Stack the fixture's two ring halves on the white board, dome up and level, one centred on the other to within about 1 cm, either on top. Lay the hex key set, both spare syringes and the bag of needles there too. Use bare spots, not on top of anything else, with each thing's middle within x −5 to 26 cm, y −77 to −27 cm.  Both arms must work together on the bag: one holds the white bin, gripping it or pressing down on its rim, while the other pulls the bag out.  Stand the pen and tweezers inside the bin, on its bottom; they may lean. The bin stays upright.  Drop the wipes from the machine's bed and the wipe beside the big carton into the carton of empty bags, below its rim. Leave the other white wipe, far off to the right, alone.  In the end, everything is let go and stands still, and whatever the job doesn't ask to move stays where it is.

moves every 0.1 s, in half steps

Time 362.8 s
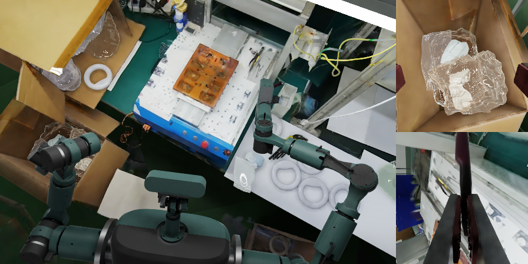C574 R569756366519567572488574434004e610684271 L344797318451576542564499577086e425684292

R571478485516566562497e544488468
R569480485516566562497e540486467
R569480487518566562497
R564486496518564562497
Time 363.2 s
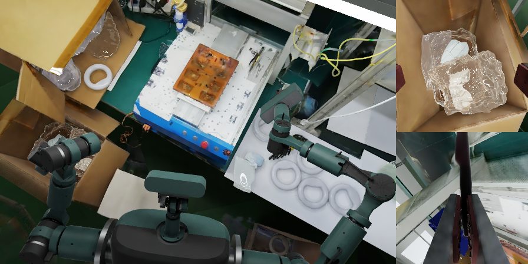C574 R582752364522568570432562461004e618683266 L344797318451576542564499577086e425684292

R559492504516562564497
R552500511514558561497e520498483
R544504516513554555497e508494487
R537500517514546547497
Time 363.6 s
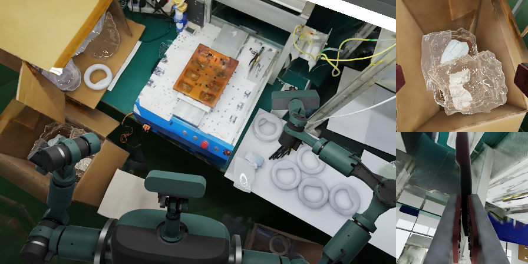C574 R594751366522570568403520511004e624684262 L344797318451576542564499577086e425684292

R534502516512542543497
R528522513508532533497
R517540508505522524497e500504502
R508566503504510512497e493508511
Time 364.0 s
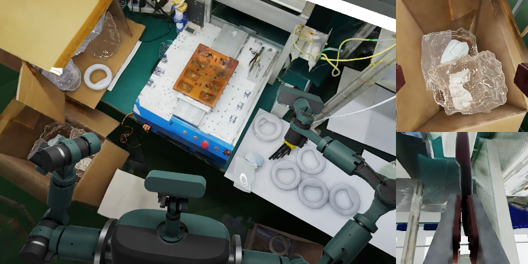C574 R599758368520571568406496533004e626687263 L344797318451576542564499577086e425684292

R502586502
R498596500
R500596500
R500588500
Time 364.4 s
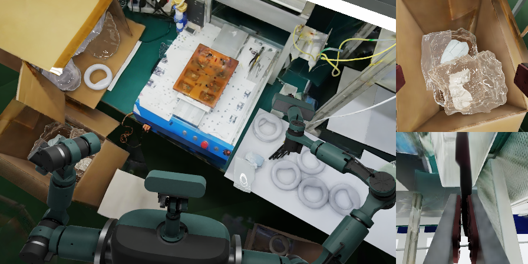C574 R599778369520570568406495533004e626695267 L344797318451576542564499577086e425684292

R500582500
R500564500
R500544500
R500522500
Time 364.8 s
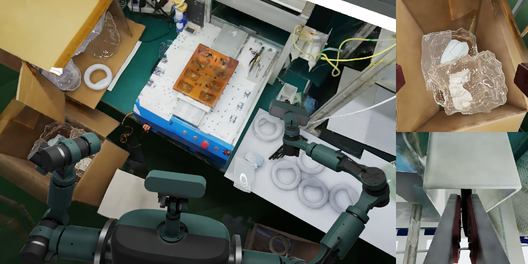C574 R600790368521571567406496533004e626702271 L344797318451576542564499577086e425684292

R500504500
hold
hold
R498498500500500500517
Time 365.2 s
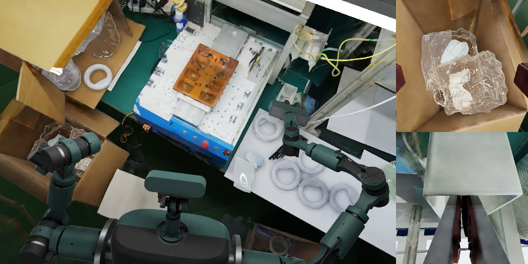C574 R600791368521571567406496533008e626702271 L344797318451576542564499577086e425684292

R498498500500500500517
R500500500500500500508
hold
hold
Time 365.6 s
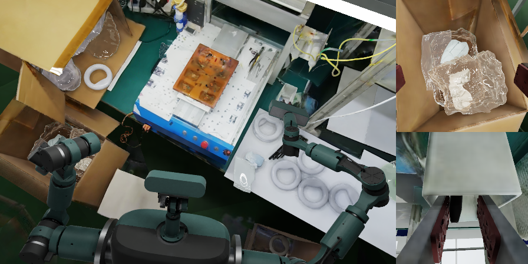C574 R600791368521571567406496533020e626702271 L344797318451576542564499577086e425684292

hold
R495476493
R492450485
R488434481498492488514
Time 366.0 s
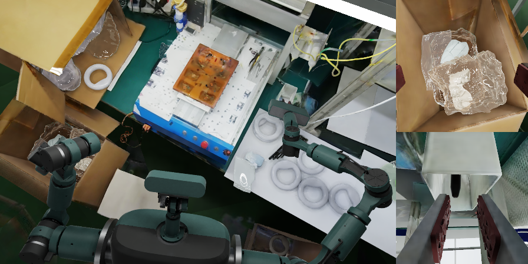C574 R598784366520571568405498531025e626698269 L344797318451576542564499577086e425684292

R483428480497482478514
R482440488493468465500
R481458494492456451500
R479462495491454449500
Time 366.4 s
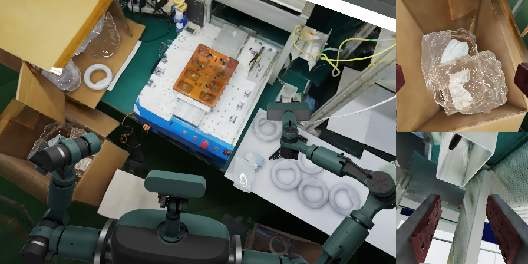C574 R594772364523568570404528504034e622688266 L344797318451576542564499577086e425684292

R479462495491454447500
R479462497491452447500
R479462497491452447500
R479462497491454447500
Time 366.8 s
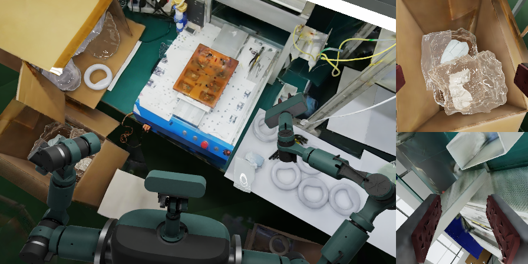C574 R590764363524563574430564469034e616680264 L344797318451576542564499577086e425684292

R479464495491452447500
R478468499491452447500e484474486
R478470505491452447500
R474480516489452449500
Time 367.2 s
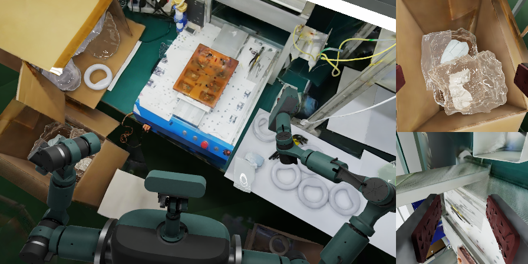C574 R585757363520559578478580444034e611674262 L344797318451576542564499577086e425684292

R471488524487452449500
R466496533487452449500
R465502539487452449500
R465504539485452449500
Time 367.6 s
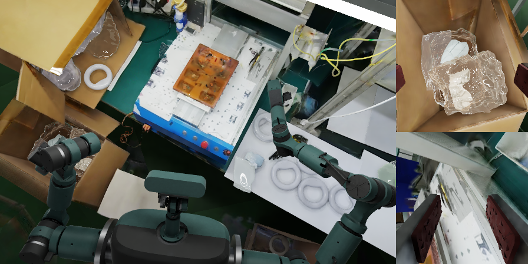C574 R577757371514561578533571438034e600671264 L344797318451576542564499577086e425684292

R467504539485452449500
R465504539485452449500
R465504539485452449500
R463506541488454453500e446514521
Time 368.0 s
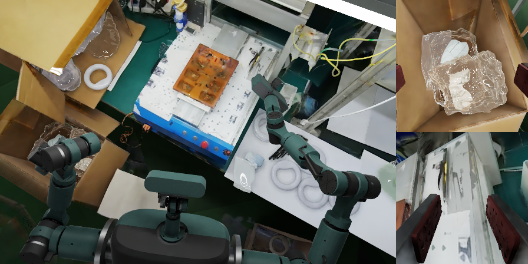C574 R570758379510564576578542454034e586672268 L344797318451576542564499577086e425684292

R465508543488456455500e472528530
R469520553489462461500
R468530563491468465500
R472538562494474472500
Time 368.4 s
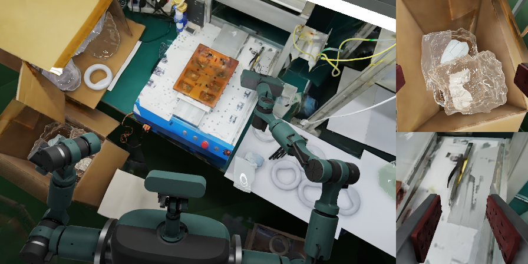C574 R563762392508567574597512478034e582681277 L344797318451576542564499577086e425684292

R474538560495478478500
R482530545496486484500
R486524532499492490500
R494512517499496494500
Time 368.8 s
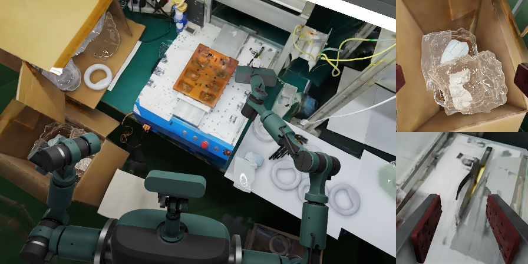C574 R560767400509567574599501488034e580693283 L344797318451576542564499577086e425684292

R498504502
hold
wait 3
R501514506506500499500
R500530512514500498500
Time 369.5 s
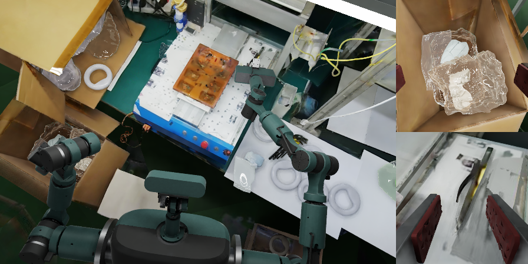C574 R560770402509565576599501487034e578694284 L344797318451576542564499577086e425684292

R500544516516500496500
R502552516516500496500
R499542510508498497500
R501532506501498494500
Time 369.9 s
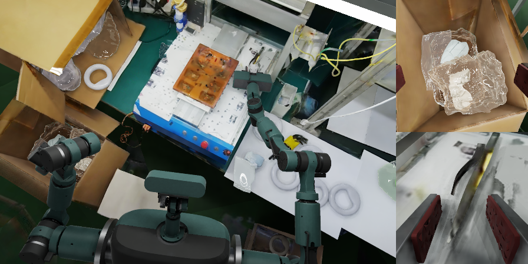C574 R560779404511558581599500487034e571699285 L344797318451576542564499577086e425684292

R501516504500500500466
R500504500500498500466
R500500500500500500481
R500502500500500498494
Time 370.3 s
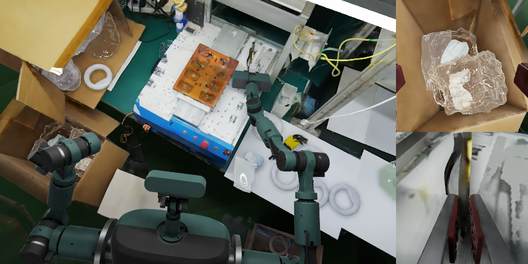C574 R560780405510558581599501487007e570700286 L344797318451576542564499577086e425684292

R500500500500500500494
R500500500500500500494
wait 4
R497478490
R493458481500502502494
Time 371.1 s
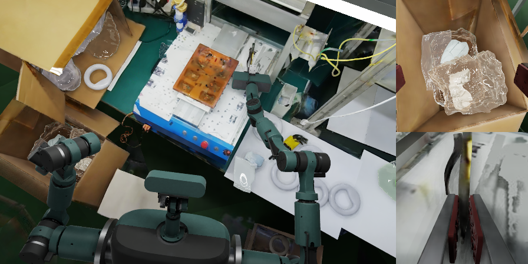C574 R559778403510558581599500487007e570697284 L344797318451576542564499577086e425684292

R493448465500512514494
R493448448501520524494
R492454437500532534494
R493464428499540542494
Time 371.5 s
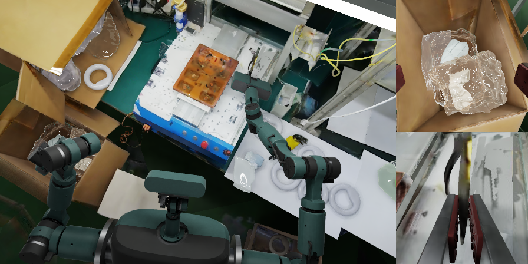C574 R558769393513560579594517472007e570685279 L344797318451576542564499577086e425684292

R492466426502542546494
R490466427502540546494
R497464430502542548494e525450462
R504466435502546548494
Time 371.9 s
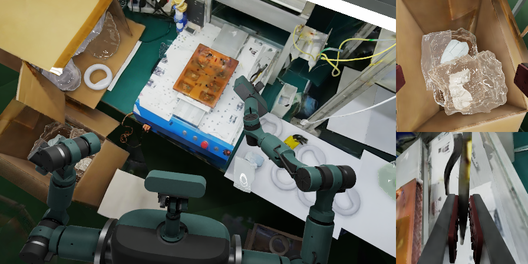C574 R556762375515565574562552441007e574672269 L344797318451576542564499577086e425684292

R524470449507550554494
R539472461511556557494
R557474472514560559494
R564478482516562562494
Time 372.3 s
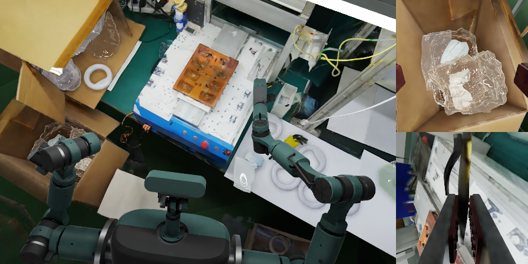C574 R565756367517567573501573432007e582666262 L344797318451576542564499577086e425684292

R569480485516564560494
R571480485516564560494
R569480487516564562494
R567480489514564563494
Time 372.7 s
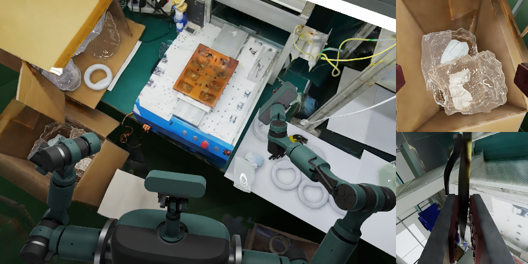C574 R580752364521568570437565457007e592664258 L344797318451576542564499577086e425684292

R563484500512564561494
R556486513512566559494
R549490522509560555494
R544494527507554552494e535526518
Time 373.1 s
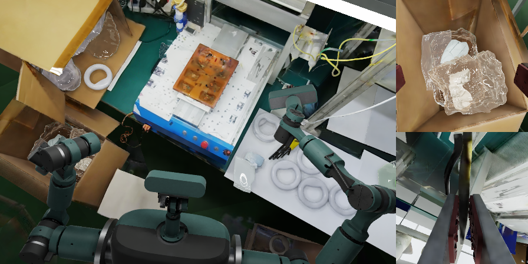C574 R592749367523572565405530500007e600666258 L344797318451576542564499577086e425684292

R538494525506550546494
R533496522505546540494
R522518517504532530494
R516542512503520520494
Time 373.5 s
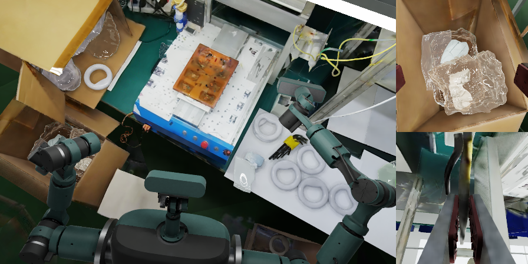C574 R598750372522576561405503530007e603671262 L344797318451576542564499577086e425684292

R509570505501510510494
R502590500
R502594498
R500594500
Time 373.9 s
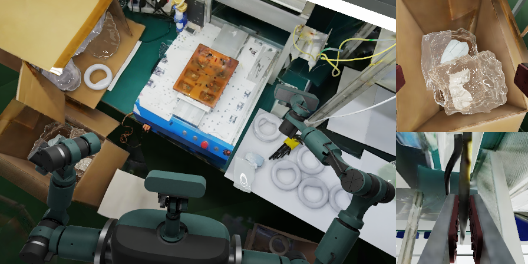C574 R599766372521576561406499534007e602675267 L344797318451576542564499577086e425684292

R500588500
R502582498
R500560500
R500544500
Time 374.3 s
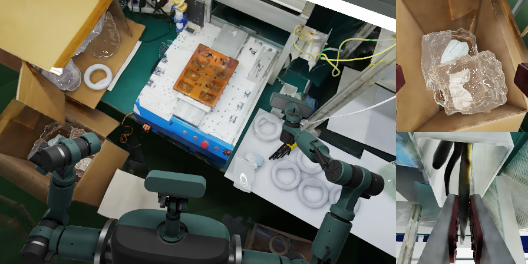C574 R600784372522577560406500533007e596681273 L344797318451576542564499577086e425684292

R500522500
R500506500
R500500500
hold
hold
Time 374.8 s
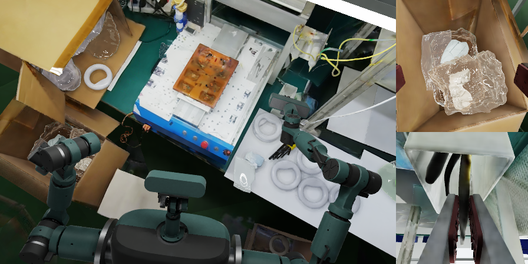C574 R599787372521577561406500533007e595682275 L344797318451576542564499577086e425684292

R500500500500500500516
R500500500500500500516
R500500500500500500508
hold
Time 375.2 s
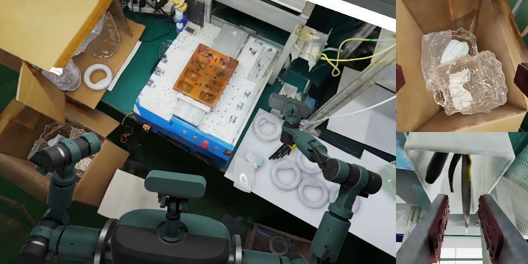C574 R599787372521577561406500533022e595682274 L344797318451576542564499577086e425684292

hold
hold
R497476492
R494452485
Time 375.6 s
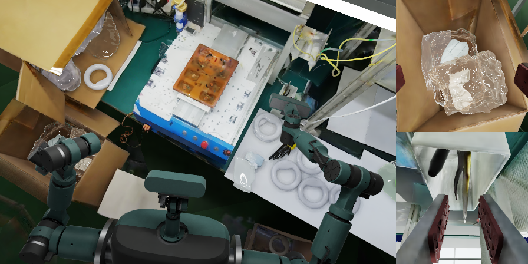C574 R598784371521577561405501532022e595680273 L344797318451576542564499577086e425684292

R489436481497492492500
R487428477494486483500
R490438483488470469516
R493454489482454454516
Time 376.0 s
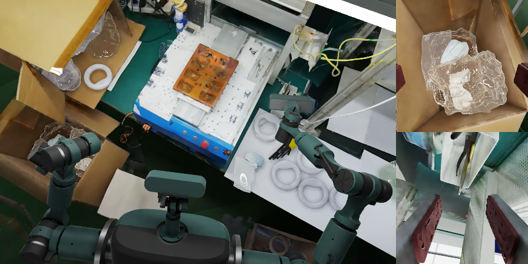C574 R596770367525577559403522512036e596673267 L344797318451576542564499577086e425684292

R493456489479446446500
R490450487474440441500
R488448487474440439500
R490450487476440439500
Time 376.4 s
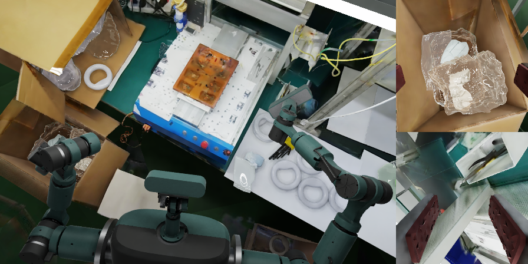C574 R595760364533574558429560463038e595669264 L344797318451576542564499577086e425684292

R491452491476442437500
R491452495477444434500
R490454499479446430500
R492456503482450426500
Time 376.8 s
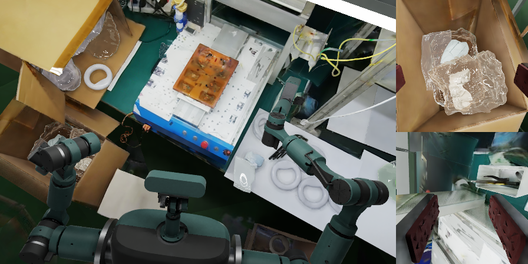C574 R593749364544564563490573432038e588665261 L344797318451576542564499577086e425684292

R493456507484452425500
R491456509484452423500
R493460507484456427500
R493464505485458433500
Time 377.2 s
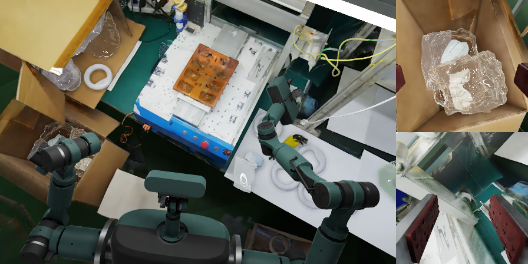C574 R591740365551545574552552432038e578663259 L344797318451576542564499577086e425684292

R495466507488462441500
R495470507489466447500
R495474505490470453500
R494478503493474459500e505494489
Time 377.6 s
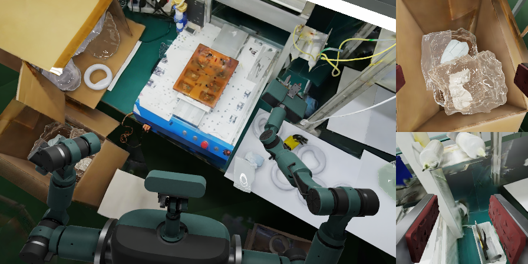C574 R590734367546532583583519447038e575661256 L344797318451576542564499577086e425684292

R496482502494480469500e509496493
R498486502495484474500
R498488502496488482500
R498494502496492488500
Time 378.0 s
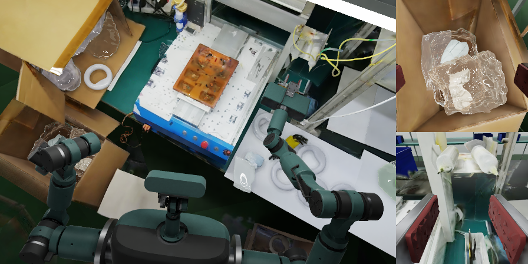C574 R589731367541527587590502457038e575660255 L344797318451576542564499577086e425684292

R500496500499498494500
hold
hold
hold
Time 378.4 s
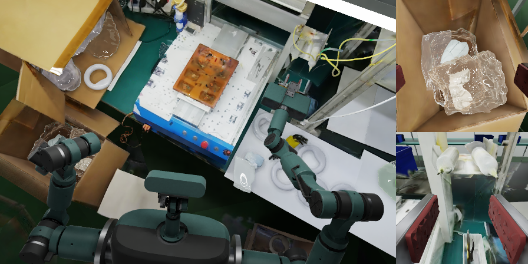C574 R589731367541527587590501457038e576660254 L344797318451576542564499577086e425684292

hold
R523500509500498500500
R545500518498496500500
R567502534
R582504544498496500500
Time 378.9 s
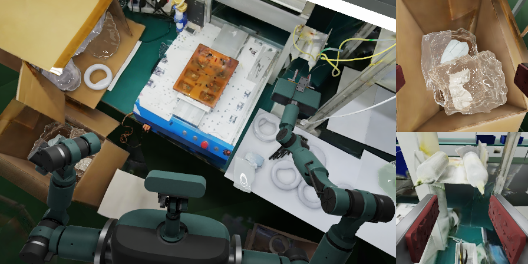C574 R599730373539527588592500460038e583661256 L344797318451576542564499577086e425684292

R563504550
R539508553
R522508546
R517508536
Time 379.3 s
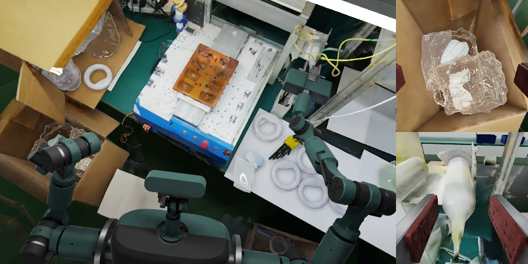C574 R608732382538528588592499460038e590666261 L344797318451576542564499577086e425684292

R509502519500500500471e514514512
R501502504500500500471e512504502
R502502500500500502483
R502500500500500502483
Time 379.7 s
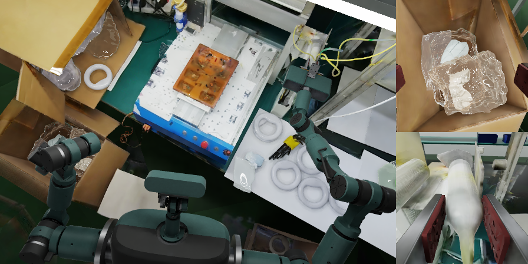C574 R608732385537528588592500461026e592668262 L344797318451576542564499577086e425684292

R500500500500502500484
hold
hold
hold
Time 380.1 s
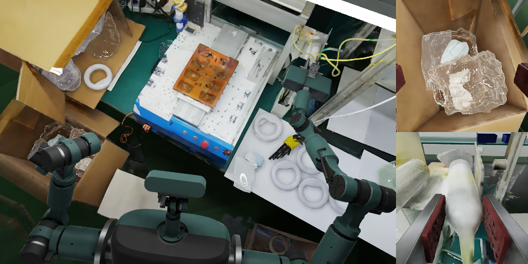C574 R608732385538528588592501460026e591667262 L344797318451576542564499577086e425684292

hold
R484492484
R468482468
R455484433
R445492404
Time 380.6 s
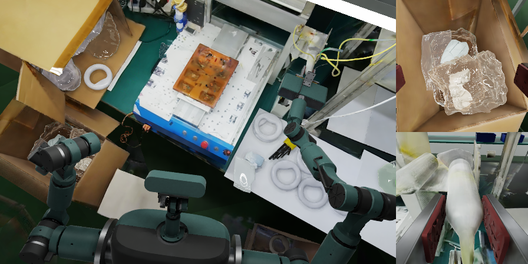C574 R602731373539529588592500460026e588662256 L344797318451576542564499577086e425684292

R442496395e491460443
R443500390e491464447
R452526393
R463550398500504500490
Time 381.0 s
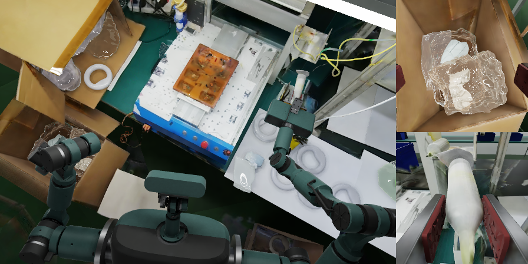C574 R590734350539528588591501459026e584656248 L344797318451576542564499577086e425684292

R469564399
R471570401498504498490
R487574403498506498490
R502578407e478542561
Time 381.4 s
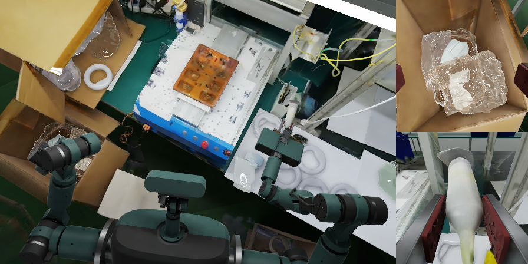C574 R586749328542529586590501456026e577660254 L344797318451576542564499577086e425684292

R529582416496502501490e499556573
R552584423494504501490
R572576434
R586574446496500501490
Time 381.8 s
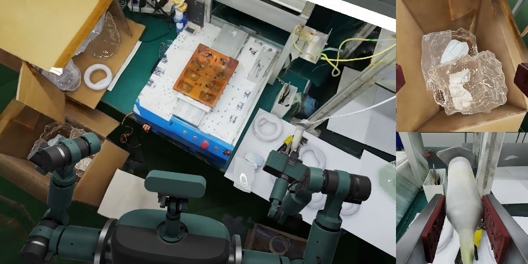C574 R598767313543531585589501454026e579675270 L344797318451576542564499577086e425684292

R590574450492500501490e566590560
R592572450494500501490e577596552
R595572451
R597570453494500501490
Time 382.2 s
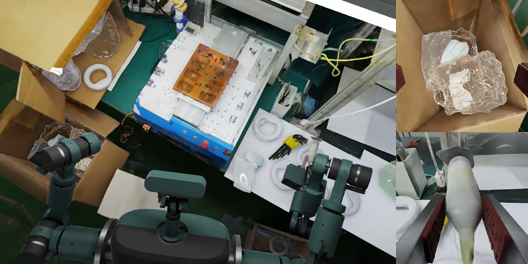C574 R618782302543534584589501454026e594696280 L344797318451576542564499577086e425684292

R602570461494500501490e584580507
R603564470e586574497
R608562478
R611560486
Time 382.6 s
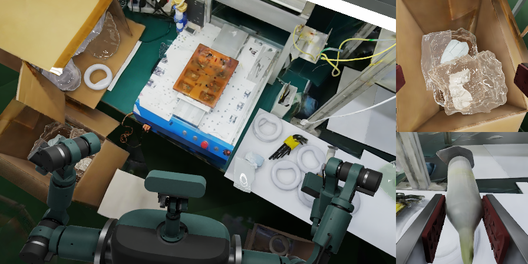C574 R638794298542535584589501454026e609710281 L344797318451576542564499577086e425684292

R606558492
R602558493e559542474
R568560495e548544480
R536560497
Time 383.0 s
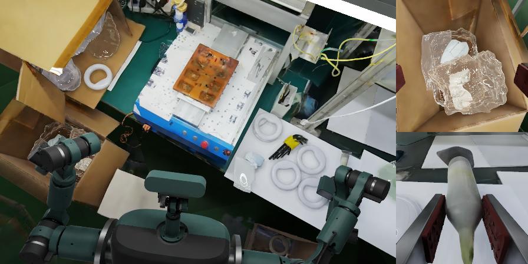C574 R659809296543535583589500454026e621722276 L344797318451576542564499577086e425684292

R514550498
R506538497
R502520500
R500504500
